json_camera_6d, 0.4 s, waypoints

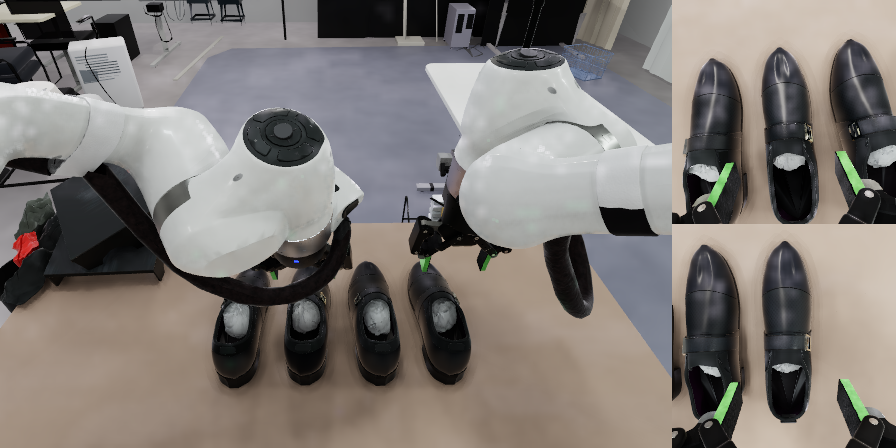R 188 68 655, 0 68 73, 100 -1 1, 88. L -52 80 658, -1 45 89, 100 -1 2, 87. Camera 628, 0 -78 -63
{"right": {"position": [0.188, 0.068, 0.655], "rotation": [-0.015, -0.730, 0.683, 1.000, -0.008, 0.013], "gripper": 0.088}, "left": {"position": [-0.052, 0.080, 0.658], "rotation": [-0.014, -0.892, 0.452, 1.000, -0.008, 0.015], "gripper": 0.087}}

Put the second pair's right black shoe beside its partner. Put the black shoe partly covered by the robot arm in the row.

{"right": {"position": [0.188, 0.068, 0.655], "rotation": [-0.017, -0.729, 0.684, 1.000, -0.009, 0.015], "gripper": 0.088}, "left": {"position": [-0.051, 0.074, 0.652], "rotation": [-0.012, -0.889, 0.457, 1.000, -0.006, 0.016], "gripper": 0.088}}
